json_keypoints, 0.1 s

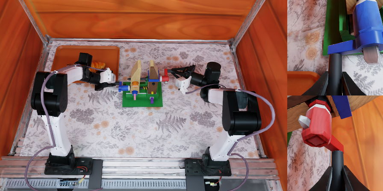R 419 -160 163, 49 85 -17, 35 -1 94, 14. L 413 140 53, 15 -75 -65, -98 -1 -21, 15. Camera -146 5 957, 48 -2 -88, 0 -100 3
{"right": {"points": [360.0, -262.4, 183.1, 412.9, -159.6, 146.6, 424.7, -160.0, 178.6]}, "left": {"points": [394.7, 229.9, 131.0, 395.6, 140.1, 49.6, 429.6, 140.6, 56.9]}}

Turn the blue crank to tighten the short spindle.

{"right": {"points": [360.0, -262.3, 183.1, 415.3, -159.6, 153.3, 422.2, -159.9, 172.1]}, "left": {"points": [404.4, 224.0, 155.9, 415.1, 130.5, 80.7, 434.3, 130.6, 86.1]}}
